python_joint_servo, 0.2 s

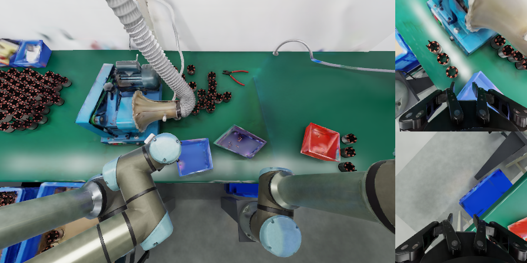R joints -12 -86 121 -126 -90 -55, 41 -721 111, 1 0 -100, 72 70 1, 59. L joints 28 -116 144 -114 -81 66, 269 127 107, 12 14 -98, 80 -60 1, 50. Camera 150 6 788, 32 0 -95, 0 -100 0
right.servo_j([-0.204, -1.498, 2.105, -2.191, -1.572, -0.957])
right.gripper.move(0.059)
left.servo_j([0.493, -2.033, 2.516, -1.988, -1.407, 1.143])
left.gripper.move(0.050)

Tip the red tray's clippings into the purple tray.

right.gripper.move(0.058)
left.servo_j([0.575, -2.067, 2.515, -1.978, -1.460, 1.168])
